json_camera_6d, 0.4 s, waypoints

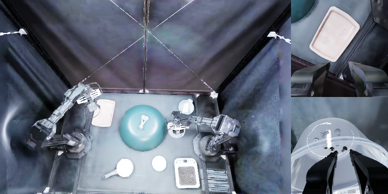R 242 268 1228, 16 61 77, 99 -8 -14, 21. L -359 33 1121, -2 42 91, -89 41 -21, 35. Camera 1236, 2 -44 -90
{"right": {"position": [0.242, 0.268, 1.228], "rotation": [0.020, -0.785, 0.619, 0.987, -0.085, -0.140], "gripper": 0.021}, "left": {"position": [-0.359, 0.033, 1.121], "rotation": [0.460, 0.809, -0.365, -0.888, 0.409, -0.210], "gripper": 0.035}}

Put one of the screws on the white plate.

{"right": {"position": [0.245, 0.272, 1.233], "rotation": [0.020, -0.779, 0.627, 0.986, -0.089, -0.143], "gripper": 0.022}, "left": {"position": [-0.359, 0.033, 1.121], "rotation": [0.460, 0.809, -0.365, -0.887, 0.410, -0.211], "gripper": 0.036}}
